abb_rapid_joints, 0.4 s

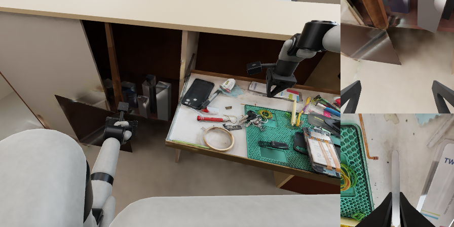R joints -73 53 -69 -83 6 34 -73, 535 -313 38, -2 1 -100, 96 -28 -2, 9. L joints 5 13 0 -97 -1 40 0, 598 273 -195, 75 13 -65, -1 -98 -21, 89. Torso joints 478. Base. Camera 63 60 419, 70 -2 -71, -2 -100 1
T_ROB_R: MoveAbsJ [-72.6,53.4,-68.9,-83.0,5.9,34.4,-73.1], vmax, fine, tool0;
T_ROB_R: g_MoveTo 8.6;
T_ROB_L: MoveAbsJ [5.2,13.2,-0.3,-97.2,-0.8,39.6,0.2], vmax, fine, tool0;
T_ROB_L: g_MoveTo 89.0;
Set_torso [478.2];
Set_base [0.0,0.0,0.0];

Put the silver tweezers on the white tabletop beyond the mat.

T_ROB_R: MoveAbsJ [-72.6,52.9,-68.7,-82.6,5.7,34.0,-73.1], vmax, fine, tool0;
T_ROB_R: g_MoveTo 0.0;
